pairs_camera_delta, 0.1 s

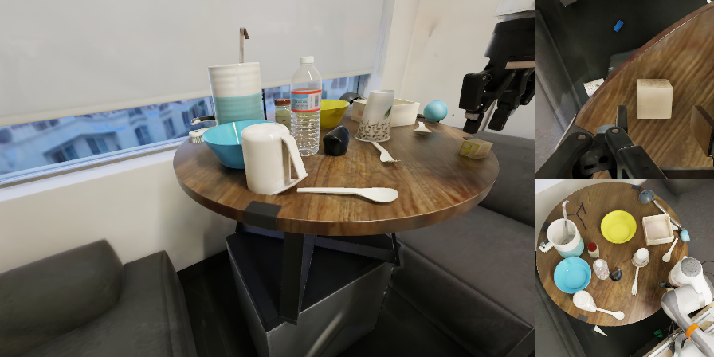R 407 -97 399, 7 87 48, -98 15 -13, 54. Camera 191, -7 -88 -48

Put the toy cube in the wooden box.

position x=+0 y=+5 z=+2 grip=-1
